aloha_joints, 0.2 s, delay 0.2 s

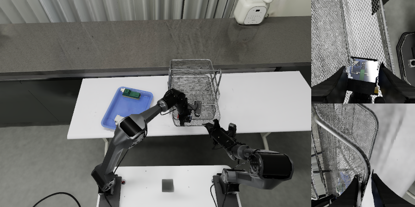R joints -3 77 -5 -32 -42 106, 270 -230 96, 83 31 -47, -44 -14 -88, 12. L joints -47 125 -110 -15 63 61, 307 -118 125, 3 -35 -94, -97 21 -11, 36. Camera -165 43 956, 56 1 -83, -1 -100 -2
[-0.820, 2.188, -1.915, -0.268, 1.105, 1.059, 0.36, -0.045, 1.340, -0.085, -0.565, -0.732, 1.858, 0.12]

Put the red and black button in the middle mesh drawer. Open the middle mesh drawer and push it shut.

[-0.829, 2.185, -1.901, -0.252, 1.043, 1.050, 0.00, -0.037, 1.337, -0.089, -0.564, -0.707, 1.854, 0.00]
